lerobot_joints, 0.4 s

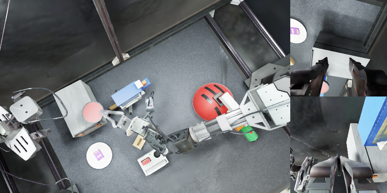R joints -6 43 -10 71 -58 37, 244 141 159, 86 50 -6, -4 -4 -100, 5. L joints 69 -12 22 -11 70 56, 296 314 192, 5 -25 -97, 98 22 0, 36. Camera 131 52 753, 15 -8 -99, -51 -86 0
{"right_j1.pos": -6.0, "right_j2.pos": 43.0, "right_j3.pos": -10.4, "right_j4.pos": 71.3, "right_j5.pos": -58.5, "right_j6.pos": 37.2, "right_grip.pos": 9, "left_j1.pos": 69.1, "left_j2.pos": -12.0, "left_j3.pos": 21.7, "left_j4.pos": -11.4, "left_j5.pos": 69.7, "left_j6.pos": 56.2, "left_grip.pos": 67}

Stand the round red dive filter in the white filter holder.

{"right_j1.pos": -7.1, "right_j2.pos": 28.7, "right_j3.pos": 4.5, "right_j4.pos": 63.1, "right_j5.pos": -47.6, "right_j6.pos": 30.4, "right_grip.pos": 0, "left_j1.pos": 69.1, "left_j2.pos": -12.0, "left_j3.pos": 21.7, "left_j4.pos": -11.4, "left_j5.pos": 69.6, "left_j6.pos": 56.2, "left_grip.pos": 68}
